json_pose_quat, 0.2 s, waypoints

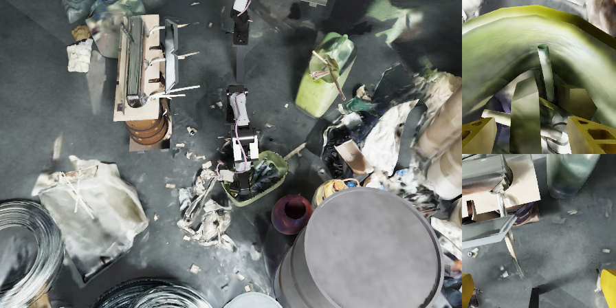R 279 -274 718, 50 0 -87, -1 -100 -1, 94. L -18 498 103, 20 -3 -98, -6 -100 1, 54. Camera -50 1163 1759, 3 -45 -89, -100 -7 0
{"right": {"position": [0.279, -0.274, 0.718], "rotation": [0.004, -0.966, 0.009, -0.257], "gripper": 0.094}, "left": {"position": [-0.018, 0.498, 0.103], "rotation": [0.010, 0.995, -0.028, 0.100], "gripper": 0.054}}

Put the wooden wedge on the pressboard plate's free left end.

{"left": {"position": [-0.017, 0.502, 0.095], "rotation": [0.004, 0.994, -0.033, 0.102], "gripper": 0.053}}
